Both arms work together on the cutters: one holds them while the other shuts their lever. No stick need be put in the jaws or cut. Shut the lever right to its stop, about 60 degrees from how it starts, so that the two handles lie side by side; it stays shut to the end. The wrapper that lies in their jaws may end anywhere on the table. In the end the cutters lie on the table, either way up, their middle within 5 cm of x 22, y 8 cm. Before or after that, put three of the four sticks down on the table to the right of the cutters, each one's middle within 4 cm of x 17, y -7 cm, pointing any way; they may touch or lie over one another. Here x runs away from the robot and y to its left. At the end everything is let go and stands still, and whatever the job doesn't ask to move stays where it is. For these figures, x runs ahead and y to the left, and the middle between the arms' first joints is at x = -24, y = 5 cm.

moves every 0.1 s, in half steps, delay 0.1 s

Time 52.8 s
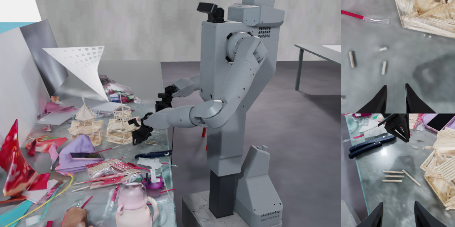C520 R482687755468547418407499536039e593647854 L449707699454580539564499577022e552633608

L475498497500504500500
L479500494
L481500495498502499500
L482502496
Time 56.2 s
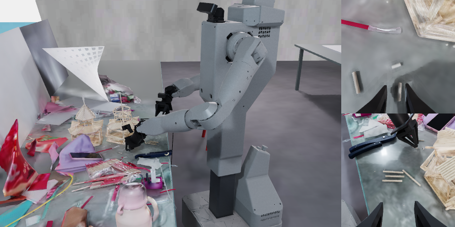C520 R482687755468547418407499536039e593647854 L440716700453577543567500574022e548637615

L501510503
L501508503
L503508503500500500488
L503506503500500500488
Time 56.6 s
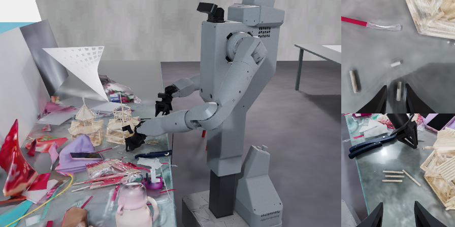C520 R482687755468547418407499536039e593647854 L440717699453577543567500574019e548638615

L506506507501500498494
L509508510
L508508507
L507506509
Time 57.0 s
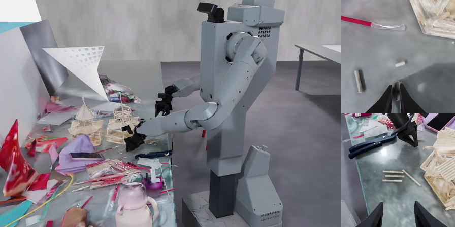C520 R482687755468547418407499536039e593647854 L439717698452577542567501574010e548638615

L507506509501502498490
L507506509501502498490
L507506509
L507506509
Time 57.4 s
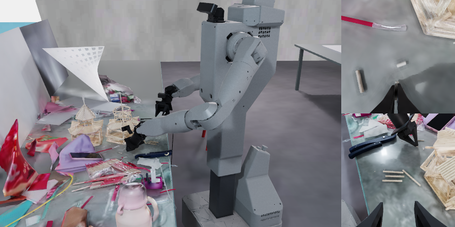C520 R482687755468547418407499536039e593647854 L439717698451577542567502575003e548638615

L509504510
L509486510
L508470507
L503474503
L488482487
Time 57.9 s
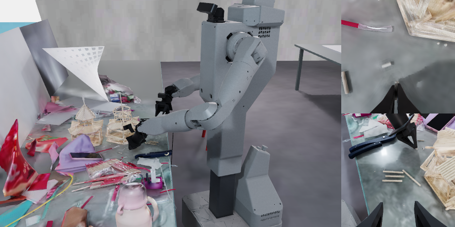C520 R482687755468547418407499536039e593647854 L442715703455577545569498573003e548638615

L485488477
L485490477
L489492483
L493494491
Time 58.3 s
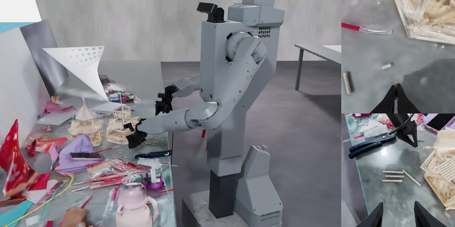C520 R482687755468547418407499536039e593647854 L442714702454577544568499573003e548637615

L497498497
hold
hold
L484502481499488497497
L470504465496478494497
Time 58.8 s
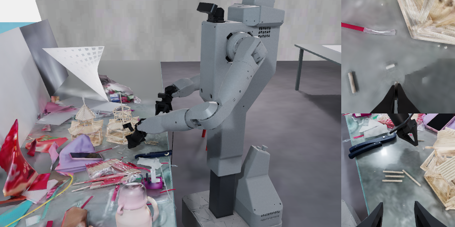C520 R482687755468547418407499536039e593647854 L441713700453577543567500574003e548637615

L471508470497480497497
L487518489499488497497
L502524507501496496497
L507522515
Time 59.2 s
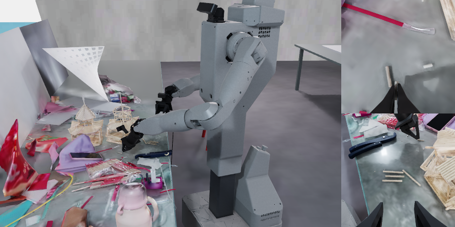C520 R482687755468547418407499536039e593647854 L434714692449579534556501583003e548638616

L505512515503500499514
L505506510500500500510
L505506510500502500508
L502504511
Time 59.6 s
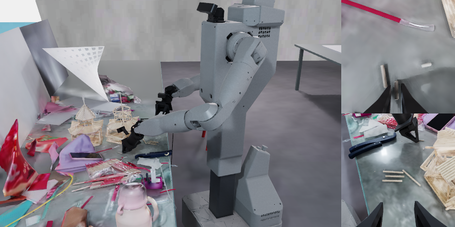C520 R482687755468547418407499536039e593647854 L435716692450580533556501583012e548639617

L502502511
L504504512
L504484508503498499500
L503462503
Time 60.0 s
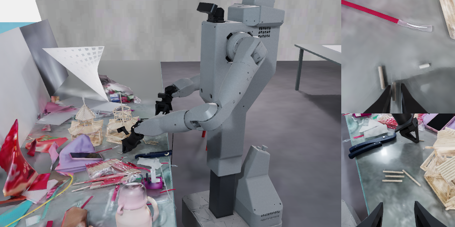C520 R482687755468547418407499536039e593647854 L435716693450580534556500583012e548639617

L503466493502484501500
L500478477499470502500
L510498472501462498500
L523514479501462496500
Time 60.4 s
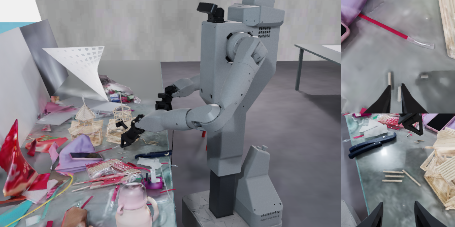C520 R482687755468547418407499536039e593647854 L433708692443578526543501590012e551641617

L525514486501464496500e527530512
L519508488501464498500e520526514
L506494485502462501505
L502490484502462501505
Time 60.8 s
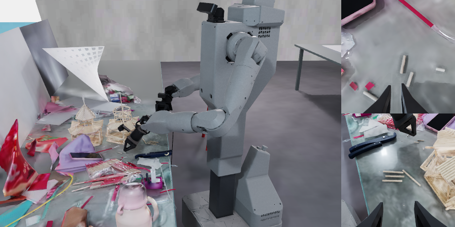C520 R482687755468547418407499536039e593647854 L437710686440579509516501599013e556647620

L511500493503464499505
L514502497503464499500
L514504497503464499500
L509498493502464501500
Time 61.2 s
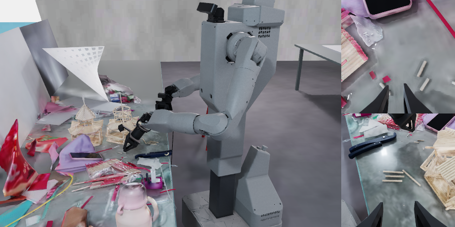C520 R482687755468547418407499536039e593647854 L437709682439579494491501600017e559653624

L505498498502478501500e513528533
L507502498502482501500e566594625
L506504500502488501500
L515512499503478499500e583608689
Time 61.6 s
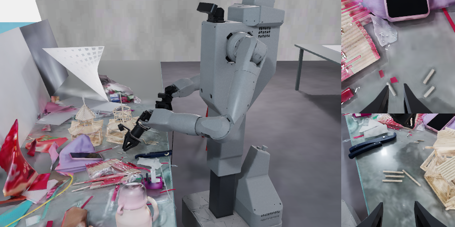C520 R482687755468547418407499536039e593647854 L437706679440578483473500596018e563660634

L522520504504474495500e580602714
L526520499504466495500e573588739
L527520491504458495500e562570758
L530520483503456493500e550550754
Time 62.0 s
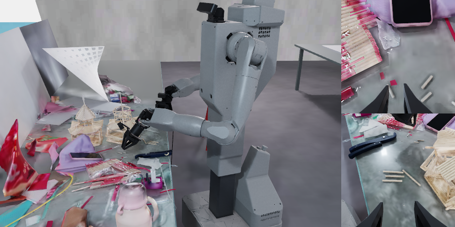C520 R482687755468547418407499536039e593647854 L436704679440576478464499593018e570671655

L532526484503464493500e539534705
L533528487503472493500e531520657
L530528494503482493500e523512609
L521524506505492493500e514504561
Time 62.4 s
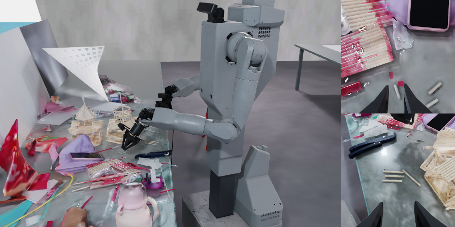C520 R482687755468547418407499536039e593647854 L438705676444577469451500587018e574676677

L508512514
hold
L500500494
L500500494
